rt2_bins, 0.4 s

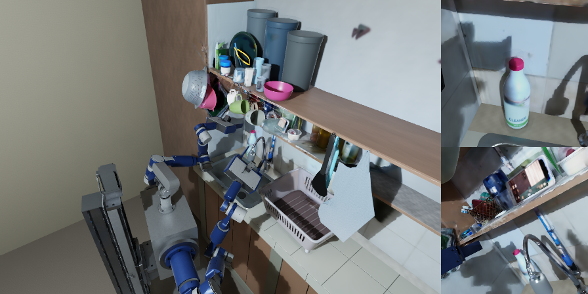R 495 66 38, 76 63 17, 59 -56 -58, 86. L 586 472 -20, 87 39 -29, 41 -91 -2, 86. Base. Head 12 15. Camera -27 -796 765, 31 76 -56, 93 -38 0

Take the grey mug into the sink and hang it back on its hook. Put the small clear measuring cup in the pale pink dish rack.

0 125 149 179 169 138 129 0 152 142 167 133 113 150 0 128 128 128 128 128
